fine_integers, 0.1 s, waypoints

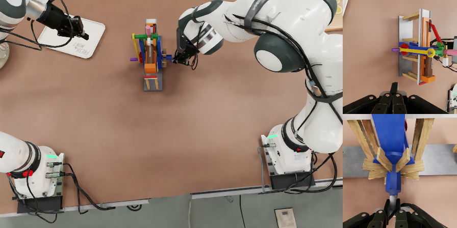R 435 -95 33, 4 57 -82, 100 -7 0, 13. L 417 257 286, -4 -57 -82, -6 -82 57, 0. Camera -210 -24 1088, 33 -2 -94, -9 -100 -1
43493,-9466,3343,-19471,-18177,-6131,1298,41725,25655,28612,25294,-973,-285,2

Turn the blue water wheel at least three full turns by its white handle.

42518,-9255,3496,-19492,-18142,-6081,29,41760,25626,28614,25286,-955,-328,0
